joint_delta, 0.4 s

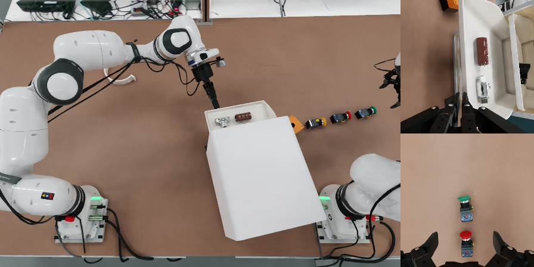R joints -44 -10 17 -146 4 136 49, 390 -727 170, -2 -1 -100, -98 -19 2, 90. L joints -8 58 -48 -77 -13 102 32, 368 -36 168, -74 -37 -55, -56 -10 82, 8. Camera -78 8 1035, 35 2 -94, 0 -100 -2

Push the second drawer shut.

R500493499499517496477501 L483521486466460491484499
